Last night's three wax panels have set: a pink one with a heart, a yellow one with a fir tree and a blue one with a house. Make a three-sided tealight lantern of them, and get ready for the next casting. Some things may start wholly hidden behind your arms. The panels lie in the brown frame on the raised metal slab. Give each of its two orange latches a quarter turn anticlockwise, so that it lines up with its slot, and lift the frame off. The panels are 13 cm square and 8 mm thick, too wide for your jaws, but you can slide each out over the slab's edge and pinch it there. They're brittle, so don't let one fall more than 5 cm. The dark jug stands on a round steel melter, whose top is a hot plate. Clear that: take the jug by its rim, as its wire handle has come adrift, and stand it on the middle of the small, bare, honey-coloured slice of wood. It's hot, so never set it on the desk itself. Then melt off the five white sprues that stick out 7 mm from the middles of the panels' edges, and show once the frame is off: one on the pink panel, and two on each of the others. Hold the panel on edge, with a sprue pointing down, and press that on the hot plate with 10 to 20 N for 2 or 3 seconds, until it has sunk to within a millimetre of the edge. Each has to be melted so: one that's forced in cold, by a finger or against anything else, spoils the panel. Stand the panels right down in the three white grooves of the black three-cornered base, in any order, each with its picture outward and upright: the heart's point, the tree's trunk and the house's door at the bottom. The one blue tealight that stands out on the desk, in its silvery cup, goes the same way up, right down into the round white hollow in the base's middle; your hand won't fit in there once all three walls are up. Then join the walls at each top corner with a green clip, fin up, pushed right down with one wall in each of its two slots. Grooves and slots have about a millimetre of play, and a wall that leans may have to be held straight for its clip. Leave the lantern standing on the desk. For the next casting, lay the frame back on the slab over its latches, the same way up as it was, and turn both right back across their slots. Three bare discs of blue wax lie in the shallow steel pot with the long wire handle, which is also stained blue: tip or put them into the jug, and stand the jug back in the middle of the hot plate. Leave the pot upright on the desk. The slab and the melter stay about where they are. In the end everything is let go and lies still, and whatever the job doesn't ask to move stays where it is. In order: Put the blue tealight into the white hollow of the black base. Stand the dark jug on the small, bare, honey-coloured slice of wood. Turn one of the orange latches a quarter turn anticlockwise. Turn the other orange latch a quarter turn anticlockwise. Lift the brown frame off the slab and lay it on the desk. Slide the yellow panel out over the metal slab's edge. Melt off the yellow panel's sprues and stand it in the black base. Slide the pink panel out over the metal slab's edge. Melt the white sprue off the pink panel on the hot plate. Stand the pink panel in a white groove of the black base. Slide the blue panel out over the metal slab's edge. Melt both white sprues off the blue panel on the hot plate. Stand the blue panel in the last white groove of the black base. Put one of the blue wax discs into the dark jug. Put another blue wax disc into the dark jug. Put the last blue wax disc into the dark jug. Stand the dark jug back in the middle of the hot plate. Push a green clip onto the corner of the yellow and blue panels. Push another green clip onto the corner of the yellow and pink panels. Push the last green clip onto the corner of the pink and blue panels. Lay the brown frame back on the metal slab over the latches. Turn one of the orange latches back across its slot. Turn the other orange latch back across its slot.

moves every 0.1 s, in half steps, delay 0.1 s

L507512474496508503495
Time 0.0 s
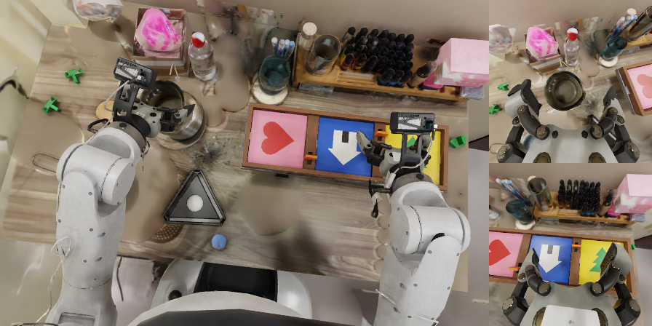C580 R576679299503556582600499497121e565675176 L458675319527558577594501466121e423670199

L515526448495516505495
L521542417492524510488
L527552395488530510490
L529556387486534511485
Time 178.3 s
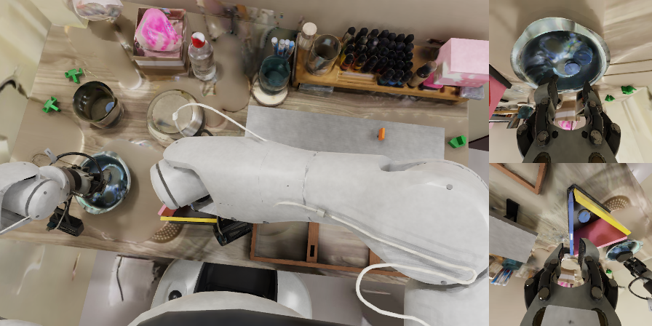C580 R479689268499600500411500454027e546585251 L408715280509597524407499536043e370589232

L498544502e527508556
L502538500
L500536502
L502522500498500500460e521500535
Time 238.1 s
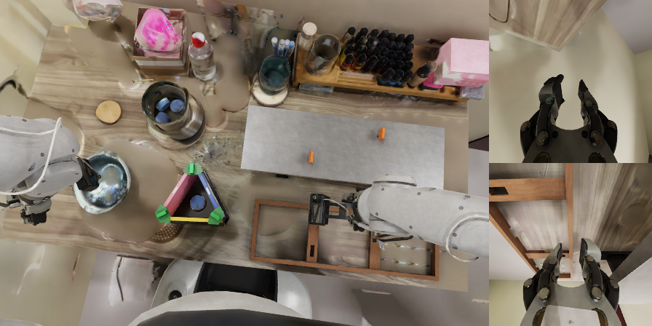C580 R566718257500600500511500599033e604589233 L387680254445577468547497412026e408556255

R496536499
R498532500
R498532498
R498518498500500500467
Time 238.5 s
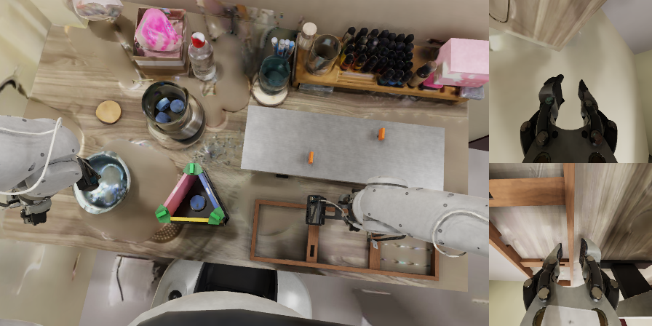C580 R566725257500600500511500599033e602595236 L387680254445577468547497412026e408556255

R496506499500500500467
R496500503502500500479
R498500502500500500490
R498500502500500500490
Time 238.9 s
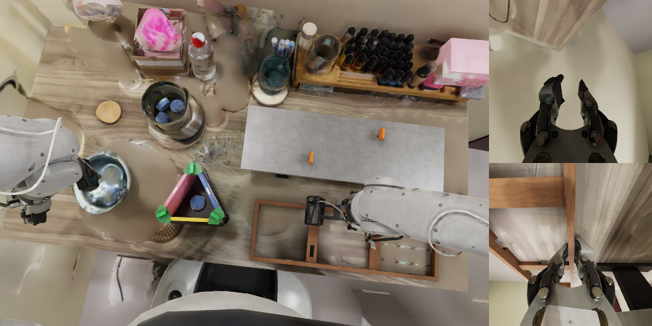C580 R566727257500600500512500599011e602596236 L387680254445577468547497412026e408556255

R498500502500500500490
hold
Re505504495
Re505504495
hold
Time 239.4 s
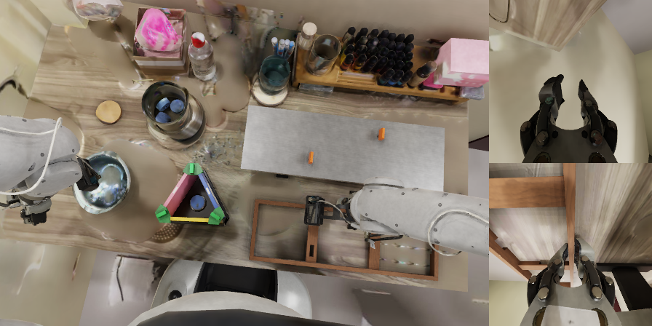C580 R566727257500600500511500599011e602597236 L387680254445577468547497412026e408556255

hold
hold
R500478500
R500458500
R499444504
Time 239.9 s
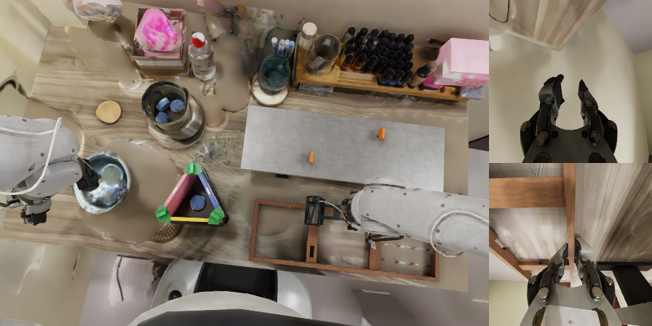C580 R566725257500600499512501599011e603595235 L387680254445577468547497412026e408556255

R501440506
R501416506
R501392508e532440443
R501378514e534440433
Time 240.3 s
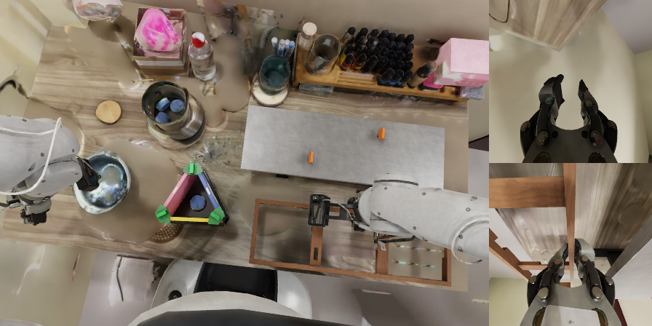C580 R566711256501600498511502599011e606586229 L387680254445577468547497412026e408556255

R497376519
R496392543
R495408568
R496440598
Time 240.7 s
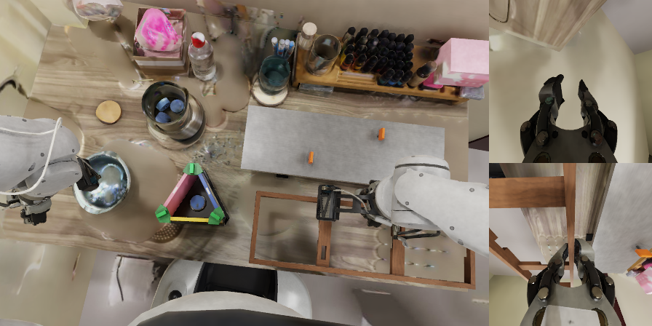C580 R565689261499600498512502599011e609576221 L387680254445577468547497412026e408556255

R494468617e466506547
R491490624e461526562
R488500620
R488502620
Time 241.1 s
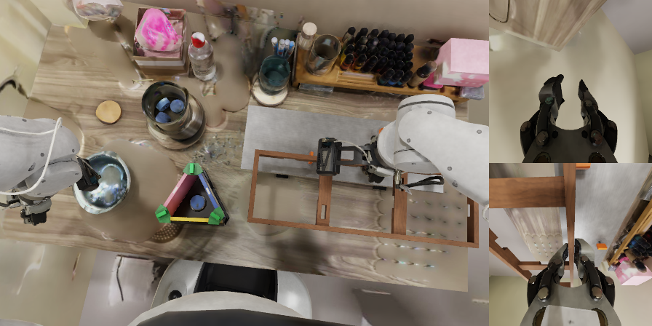C580 R564683283500600499512501599011e602577229 L387680254445577468547497412026e408556255

R486500621502502500490
R484506609
R486512596
R489528559e464552537
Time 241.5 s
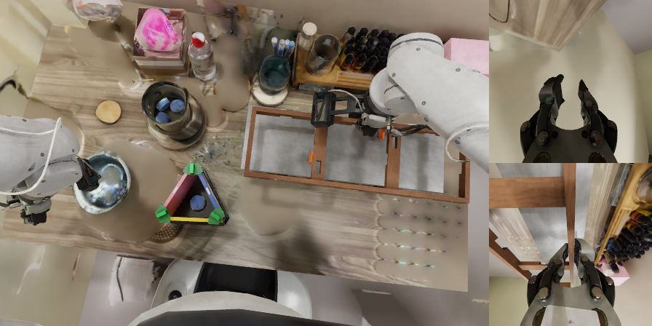C580 R563683306500600500513500599011e591583241 L387680254445577468547497412026e408556255

R491542528e484548521
R493532505
R494510501
R494496503
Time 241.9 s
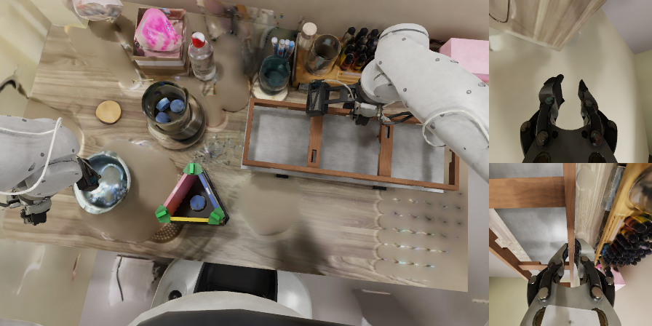C580 R562689311500600500513500599011e587590245 L387680254445577468547497412026e408556255

R496496503
R496496503
R496496503
R496496503
R496496503
R496498503
R498498500
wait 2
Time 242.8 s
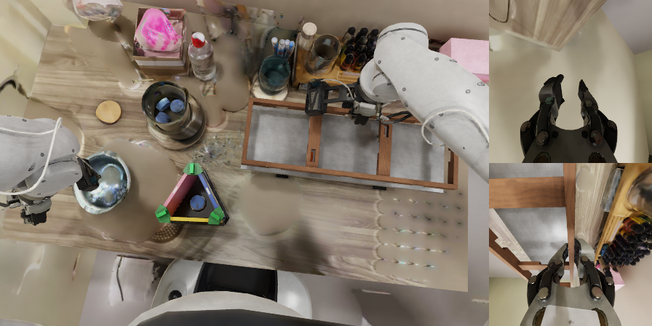C580 R561689311500600500513500599011e586591245 L387680254445577468547497412026e408556255

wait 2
R502504502
R505510503
R504510501
R502508498
R500514498
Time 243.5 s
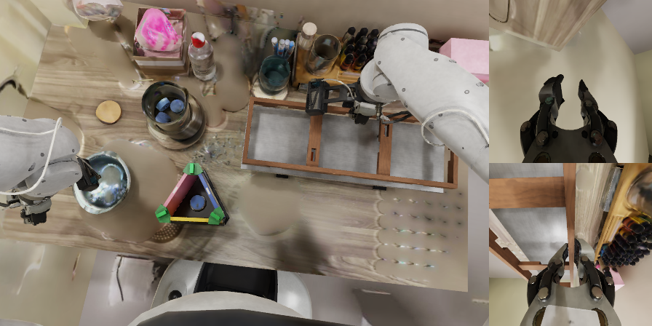C580 R562690312500600501513499599011e586591245 L387680254445577468547497412026e408556255

R500520498
R498524498
R498524498
R500516498
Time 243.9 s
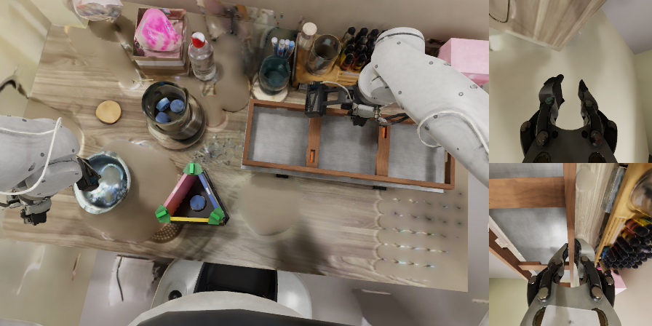C580 R562693312500600500513500599011e586593246 L387680254445577468547497412026e408556255

R500514498
R500516500
R500518498
R500518498
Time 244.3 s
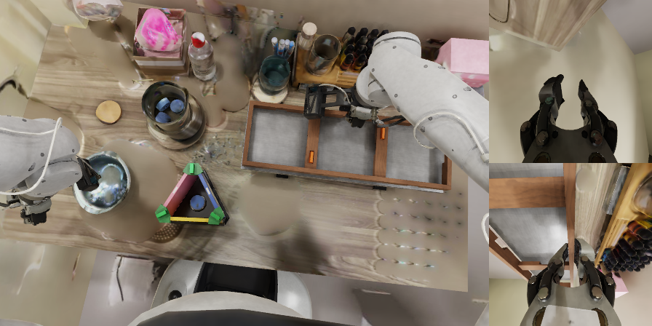C580 R562696312500600500513500599011e586595246 L387680254445577468547497412026e408556255

R500518500
R500518500
R500512498
R500504498
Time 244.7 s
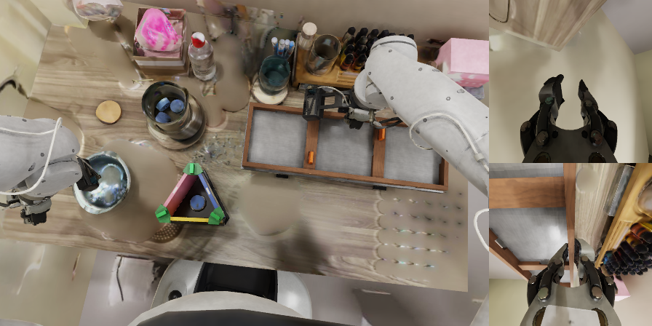C580 R562699312500600500513500599011e585597247 L387680254445577468547497412026e408556255

hold
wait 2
R500502500498500500520
R500502500498500500520
R500502500500500498516
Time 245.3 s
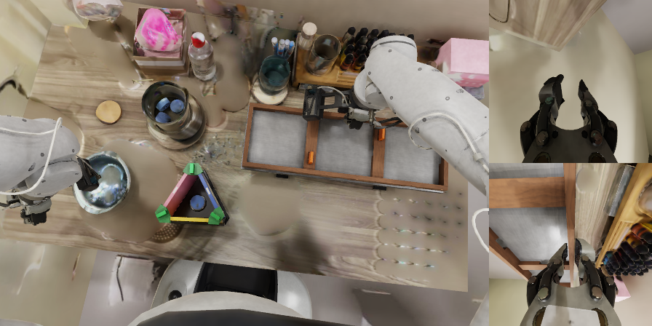C580 R562699312500600500513500599019e585597247 L387680254445577468547497412026e408556255

R499504496
R499504496
hold
hold
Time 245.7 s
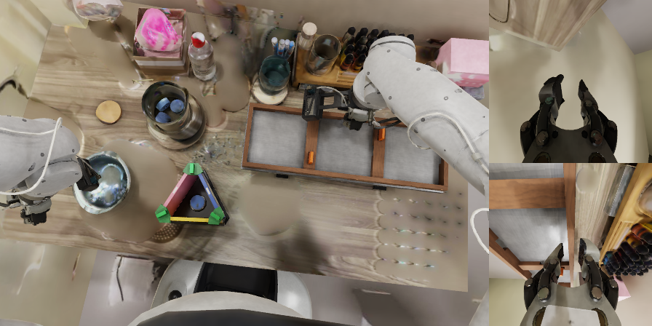C580 R562699312500600500513500599029e585596247 L387680254445577468547497412026e408556255

R502474500
R500446500
R514440497
R527452491
R557470469500502502511
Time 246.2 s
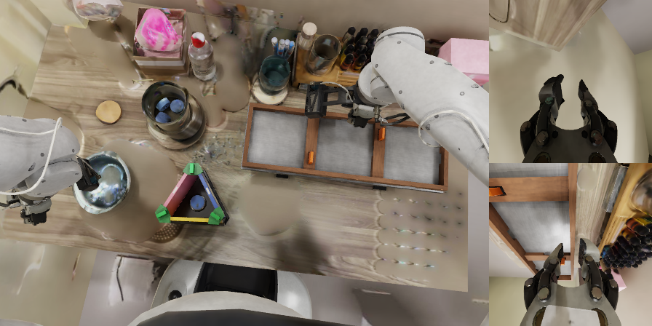C580 R563691310500600500512500599029e588591245 L387680254445577468547497412026e408556255

R581480454500502502511
R584486451500502502513
R571488458500502502507
R538492476
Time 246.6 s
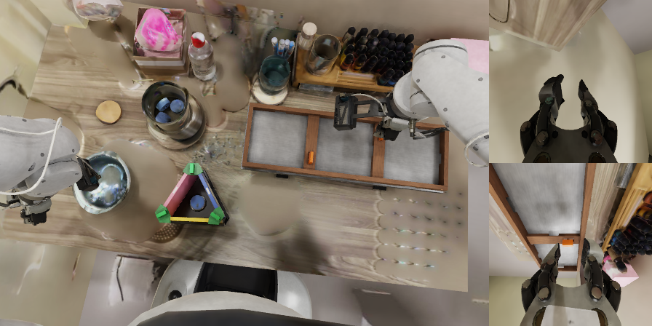C580 R577687302500600500512500599043e598587237 L387680254445577468547497412026e408556255

R515496491
hold
hold
hold
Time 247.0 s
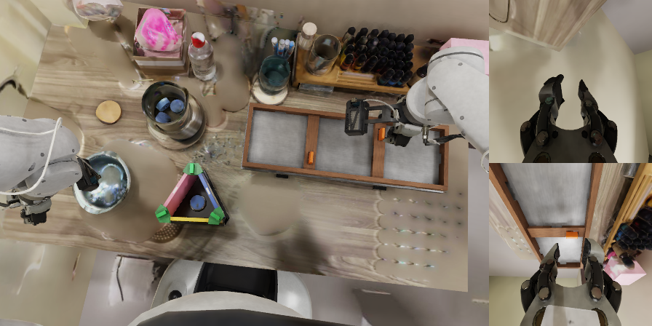C580 R580687300500600500513500599045e601587234 L387680254445577468547497412026e408556255

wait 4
R500520502500500500495
R500540502500500500495
R498548498
R495542497
R496524499500498500460
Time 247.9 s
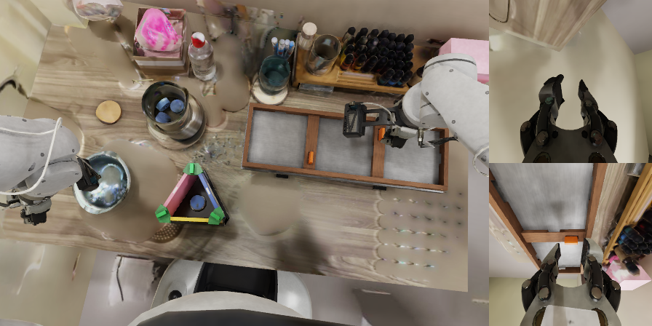C580 R580693301500600500513500599040e601590235 L387680254445577468547497412026e408556255

R498510498500498500460
R498502500500500500472
R496502501500500500475
R496502501500500500475
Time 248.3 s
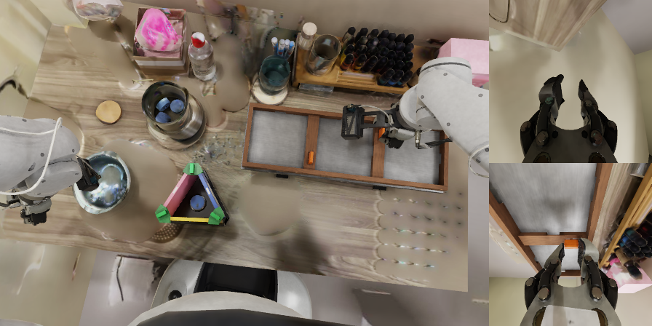C580 R580695300500600500512500599026e601591236 L387680254445577468547497412026e408556255

R498502500500500500475
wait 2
R496502501500520500490
R496502501500540500490
R498502500500552500490
R498502500500558500490
R496502501500564500490
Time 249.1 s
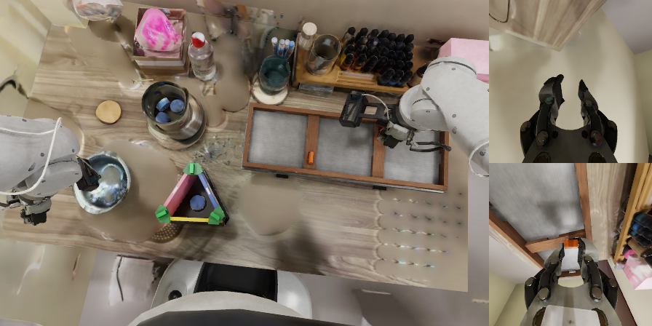C580 R580695300500600500542500591026e601591236 L387680254445577468547497412026e408556255

R496502501500566500490
R498502500500566500490
R498502502500568500490e511524496
R498502502500568500490e515528493
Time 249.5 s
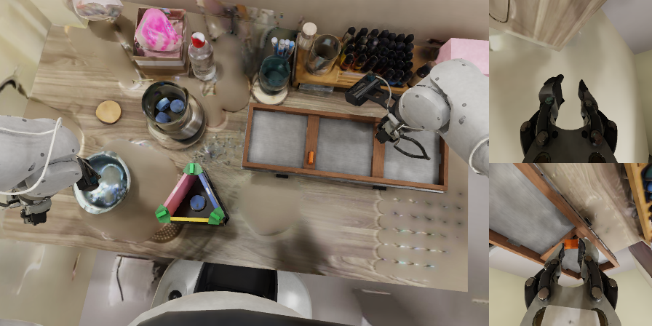C580 R580695300501600500580499560026e601591236 L387680254445577468547497412026e408556255

R496502503500568502490
R496502503500564502490
R498502502502562502490
R498502502502558502490
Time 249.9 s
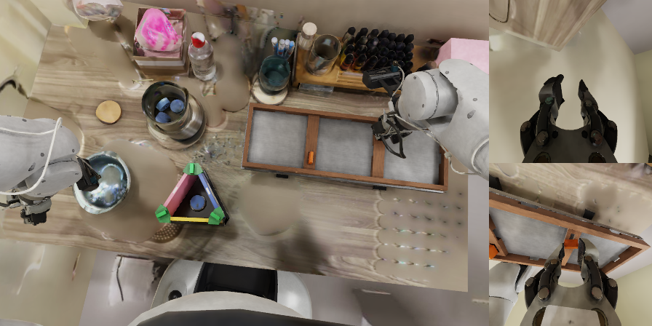C580 R580695300501600499599499514026e603595235 L387680254445577468547497412026e408556255

R498502502500552502490
R498502502500530500490
R498502502502508500490e506514497
Re506512497
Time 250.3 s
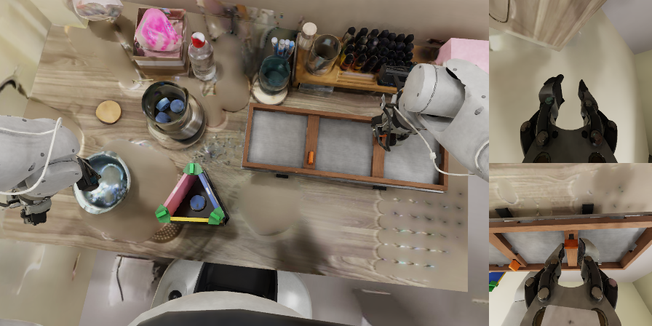C580 R580695300501600499599499485026e604597234 L387680254445577468547497412026e408556255

hold
hold
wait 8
R498502502500500502515
R498502502500500502515
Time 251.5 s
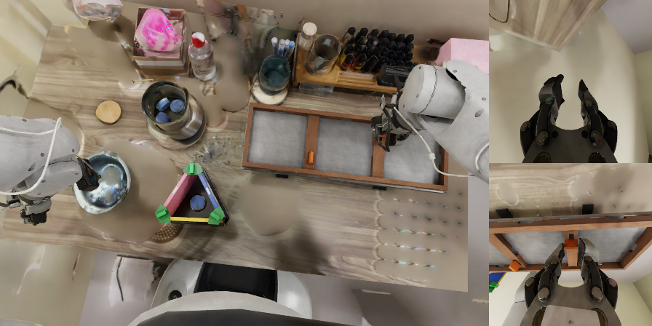C580 R580695300501600500599499485026e604598234 L387680254445577468547497412026e408556255

R500502500500500500512
R500502498
hold
hold
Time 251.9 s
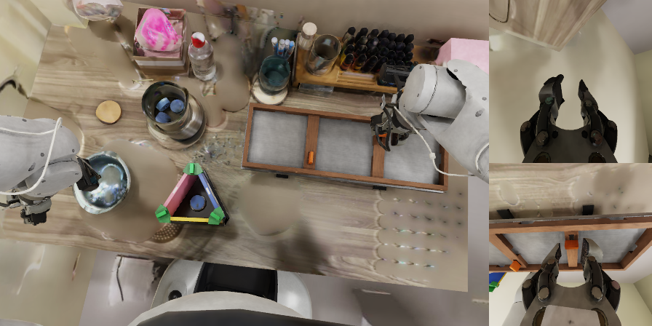C580 R580695300500600500599500485039e604597234 L387680254445577468547497412026e408556255

hold
R498474498
R496446499
R475448495
R453470489
R411490470500496502495
